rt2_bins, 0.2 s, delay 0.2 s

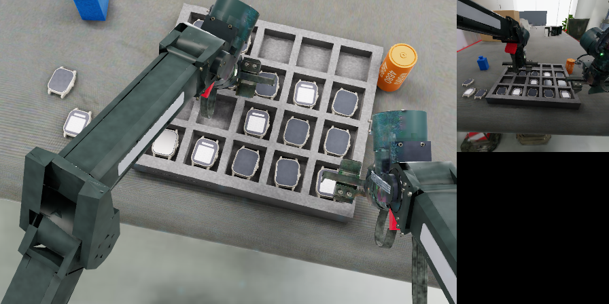R 442 -164 50, 30 -1 -95, 4 100 0, 52. L 590 98 38, 41 -3 -91, 3 100 -2, 40. Camera 178 1 803, 34 8 -94, 22 -97 0

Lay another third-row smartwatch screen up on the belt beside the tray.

0 128 128 128 128 128 128 105 129 128 128 128 127 128 166
